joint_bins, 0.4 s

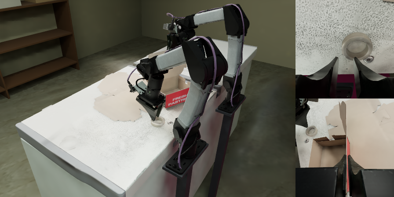R joints -12 96 77 -57 -71 -61, 345 -147 203, 27 91 -31, 91 -35 -22, 2. L joints -20 75 45 -47 -4 -20, 205 155 55, 24 -1 -97, 1 -100 1, 27. Camera -284 844 651, 52 -68 -52, -80 -60 0

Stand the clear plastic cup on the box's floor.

128 128 128 128 128 128 0 127 133 120 141 127 128 64
